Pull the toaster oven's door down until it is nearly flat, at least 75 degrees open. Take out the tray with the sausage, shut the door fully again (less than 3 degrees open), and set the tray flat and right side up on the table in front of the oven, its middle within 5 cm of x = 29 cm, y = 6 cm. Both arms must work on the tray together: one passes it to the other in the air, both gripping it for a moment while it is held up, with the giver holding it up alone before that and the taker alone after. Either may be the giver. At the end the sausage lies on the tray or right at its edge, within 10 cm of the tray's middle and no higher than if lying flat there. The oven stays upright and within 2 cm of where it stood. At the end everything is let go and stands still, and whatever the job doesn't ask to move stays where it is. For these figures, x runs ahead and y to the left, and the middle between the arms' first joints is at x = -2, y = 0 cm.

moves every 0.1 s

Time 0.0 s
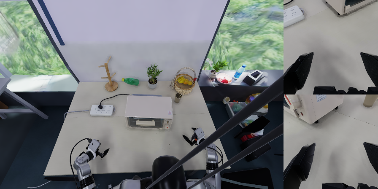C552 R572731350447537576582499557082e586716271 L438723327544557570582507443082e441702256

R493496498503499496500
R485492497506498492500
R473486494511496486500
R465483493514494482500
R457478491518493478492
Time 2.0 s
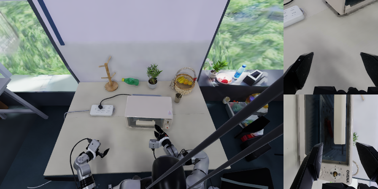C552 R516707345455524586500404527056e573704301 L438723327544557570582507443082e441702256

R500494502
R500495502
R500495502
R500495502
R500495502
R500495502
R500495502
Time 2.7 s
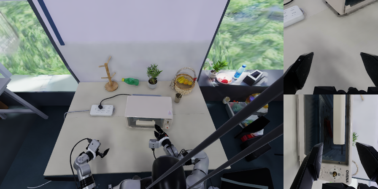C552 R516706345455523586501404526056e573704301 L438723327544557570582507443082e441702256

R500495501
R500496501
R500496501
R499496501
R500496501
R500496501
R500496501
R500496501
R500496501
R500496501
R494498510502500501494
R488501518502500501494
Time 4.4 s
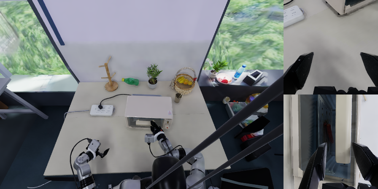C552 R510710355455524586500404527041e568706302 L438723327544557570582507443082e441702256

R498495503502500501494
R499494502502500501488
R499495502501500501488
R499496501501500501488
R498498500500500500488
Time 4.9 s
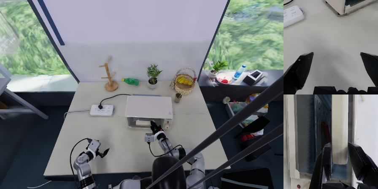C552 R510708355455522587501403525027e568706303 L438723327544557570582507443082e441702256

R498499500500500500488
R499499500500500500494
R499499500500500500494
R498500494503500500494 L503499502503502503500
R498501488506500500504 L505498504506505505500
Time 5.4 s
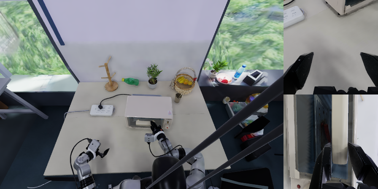C552 R510708355455520587501403523027e568707302 L438723327544556570582508443082e441703256

R497505479511499500500 L508497506508507508495
R497508472514499500500 L509496507509508508495
R497513468516499499500 L510495507509508509494
R497517467517499499500 L510495507510508509500
R496520470516499499500 L511495508510509509494
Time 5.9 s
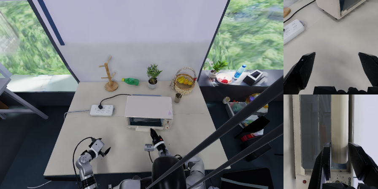C552 R510712344455499589500400499029e568714296 L441722329545552573573525437074e442705256

R496521473515499499500 L511495509511509509495
R496518480511499499504e499520476 L511495509511509510494
R496516484507498498500e500516480 L510496508511509510500
R496510491504498499500 L511495508511510511494
R496507494 L512495508511510511495
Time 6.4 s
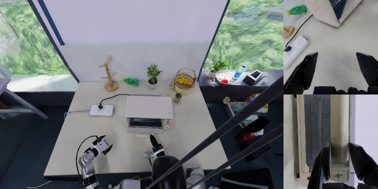C552 R509717338455485588499402483030e569720289 L445720333548547574559545433065e443707258

R504504495494497499540 L513496509511510511493
R512501494488495499540 L513496509512510510495
R524493495484492501540 L514496509512510510494
R529488496483491503521 L515497509512510510500
R520491504482491504496 L517497511512510511493
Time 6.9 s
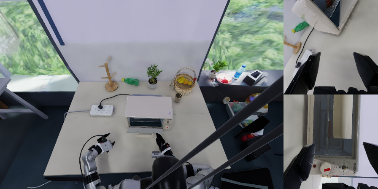C552 R520718338450504587497400502079e580714287 L451718337552541575541565436056e444709261

R506495509481491505492 L518497511512510511495
R496508498482492505488 L521498512511510511493
R497518485483493504488 L524498513511510510495
R495524474485494504488 L527499514511510510494
R497527473484495502488 L530500515511510510500
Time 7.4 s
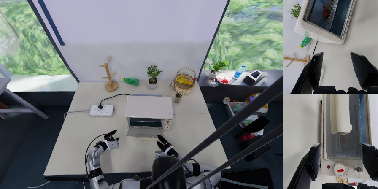C552 R520723334441521578502404527058e586710284 L460717342556537574522580444046e445711266

R498528476486498501488 L533501515510509509495
R498529479487499501488e500510485 L535502516509509508500
R500529484489499501488 L537503516507508507500
R502526489492499501488 L538503516506507506500
R524515503497499500500 L537504515505505505500
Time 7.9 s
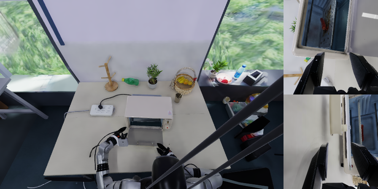C552 R521735327440532573502409542036e588711278 L474718349560535573508587452043e449715273

R544508514 L535503515505504505500
R549501512499500501505 L534503515505504505495
R537497504499499504505 L534502515505505504495
R519497499499499504500 L533502514505505504500
R508498500 L532502514504505504500
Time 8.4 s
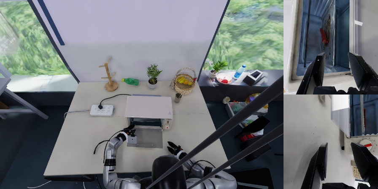C552 R537736330440533573502409542039e596698273 L487720355561533572500591458039e454717278

L521502509503503503500
L512500504
R502501500 L506498501
R502501500 L506497501
R501501499 L506497501
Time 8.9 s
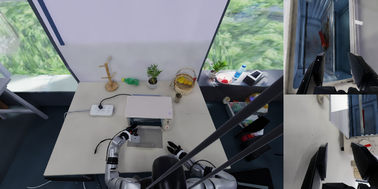C552 R537736330439532572503409542039e596698273 L490721356561534572497591459039e456718281

R501501499 L506497501
R501501499 L505497500
R501501499 L505496500
L505496500
L505496500
L505496500
L505496500
L505496500
L512499509501501499490
L519503518501501499490
L521509525500500500494
L519514525
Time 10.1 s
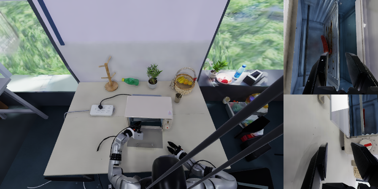C552 R537736330439532573503410543039e596698273 L496721362563532571498592461029e459718286

L519514524
L520514524
L514511517
L508508510
L504504504499501501472
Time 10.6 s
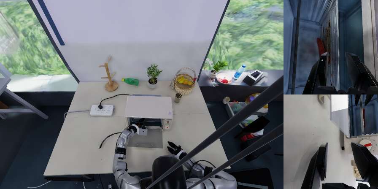C552 R537736330439532573503410543039e596698273 L502726370561533571498591459022e464716293

L504500502500501500472
L503498501501501500485
L503499500500501500493
L503499500500501501493
L503499500500501501493
L503498494
L503498488
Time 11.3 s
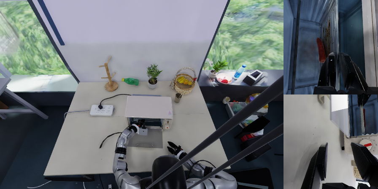C552 R537736330439532573503410543039e596698273 L502726369562533571497592460009e464717291

L502497474502501500493
L500497464504500500493
L500494451507500500493
L500492444509500500493
L500489439511501501493
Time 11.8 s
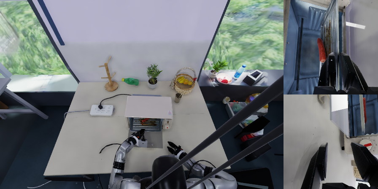C552 R537736330439532573503410543039e596698273 L501726349562528573499594465008e460723273

L500487439512501501493
L500482442512501501493
L502478445511501500494
L497470453508501500494
L493461460507501499495
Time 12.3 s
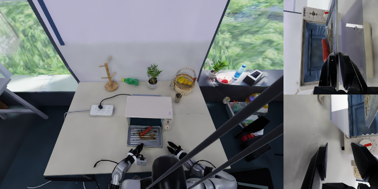C552 R537736330439532573503410543039e596699273 L498721325561521576497597475007e458720248

R495501500 L481454470505502499494
R490501501 L473453477503502499494
R482501500 L463453487
R477499501 L458454492502500497494
R475499501 L456461498501499497494
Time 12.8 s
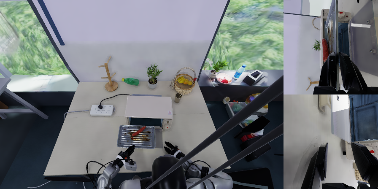C552 R531737330439533573504410544039e594703275 L485702318563520575496597478007e449707241

R476500501 L455466500501498497494
R479500500 L463475501
R482500500 L469481501
R489499501 L481489500
R494498501 L489494500
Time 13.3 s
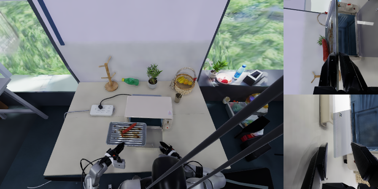C552 R525737331440533573503410544039e590709278 L473694318563518575498598479007e444701242

R497498500 L494498500
R496497500 L495499500
R496497500 L495499500
R496497500 L496499500
R496497500 L496499501
R496497500 L496500501
R496497500 L496500501
R496497500 L495500500
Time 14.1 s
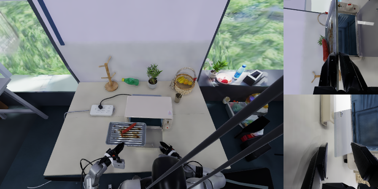C552 R525738331440534573503410544039e590709278 L473694318563518575498598479007e444701242

R496497500 L495500500
R497497500 L496500500
R498498500 L496500500
L496500501
L496499501
L496500500
R500483500 L496500500
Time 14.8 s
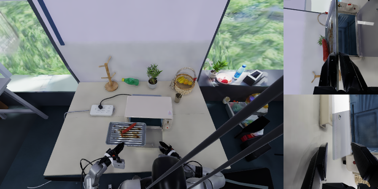C552 R524737331439533572502410543039e590709279 L473694318563518575498598479007e444701242

R500466501502499500500 L496500500
R501458504503499501507 L496500501
R501458507504499501507 L496499501
R501459513504499502508 L496500500
R502457517504499502505 L496500500
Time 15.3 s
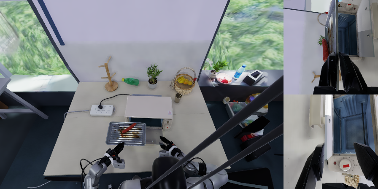C552 R523721333437530572502408540049e591703282 L473694318563518575498598479007e444701242

R503458523504499502507 L496500500
R503460527505499501505 L496500500
R503464533505498501507e497491512 L496500500
R505468537505499501500e495494513 L496500501
R506474538504500502506 L496500501
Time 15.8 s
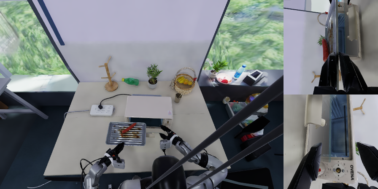C552 R523706344433525570501406534060e591699287 L473694318563518575498598479007e444701242

R507478537504501502500 L496500500
R506485534503500501500 L498505500
R506489531 L500510500
R510495510502496500500 L503518500498498500494
R514500490503492499500 L506522500
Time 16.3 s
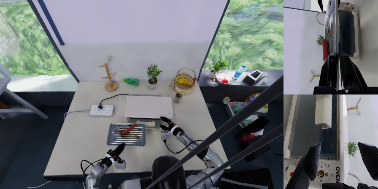C552 R525702354431523569498405530063e589697291 L474698318562518576498597478007e446703242

R515502475505486498500 L510528500497499500494
R511501471507483498500 L512532500
R506506470507481498490 L516535499497500500495
R505512472507481497491 L519536499
R503517474507481496488 L523533498498500501495
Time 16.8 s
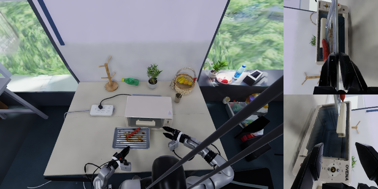C552 R528707340416522549486403520053e595694282 L480711318561520576499597475007e452711240

R502522476507481496493 L525530498
R502524477506482496490 L525525498
R502525478506483496493 L524521499
R501523480505485496491 L520516498
R501521483504486496495 L517513498
